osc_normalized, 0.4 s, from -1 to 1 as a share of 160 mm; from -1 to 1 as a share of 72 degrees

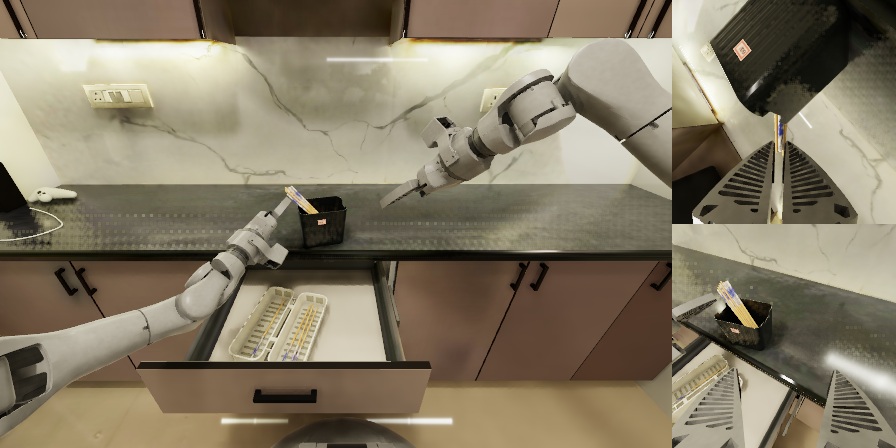R 510 -146 213, 61 34 -72, 49 -87 0, 119. L 626 183 143, 94 -32 14, 31 61 -73, 12. Base. Camera -121 24 503, 86 0 -50, 1 -100 0

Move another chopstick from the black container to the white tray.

[0.000, 0.000, 0.000, 0.000, 0.000, 0.000, -0.98, 0.020, -0.003, 0.005, -0.002, 0.000, 0.000, 0.80, 0.000, 0.000, 0.000]
